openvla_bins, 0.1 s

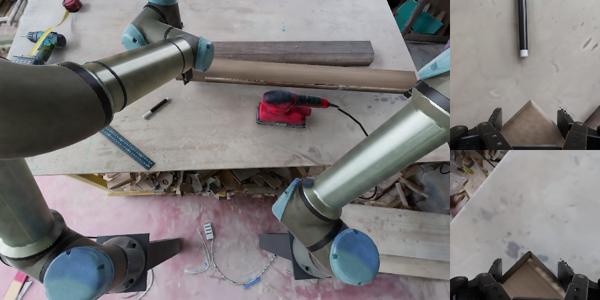R 723 -230 841, -2 36 93, -75 61 -25, 70. L -171 -285 837, -4 35 93, -68 -70 24, 69. Camera 758, 2 -35 -94

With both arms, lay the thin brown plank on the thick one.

127 125 128 128 128 128 203 127 126 128 128 128 128 203
